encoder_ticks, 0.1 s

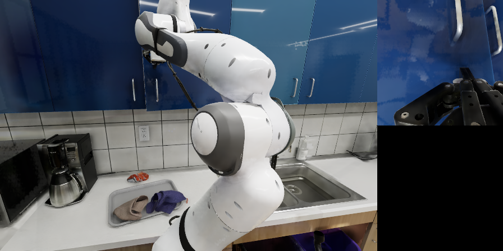R joints 35 -32 -16 -98 -11 122 0, 500 88 784, 78 23 -58, -27 96 2, 0. Camera -364 86 751, 94 -17 -28, -18 -98 0
2447,1683,1867,930,1924,3440,2053,0

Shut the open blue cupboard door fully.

2431,1733,1862,962,1908,3468,2072,0
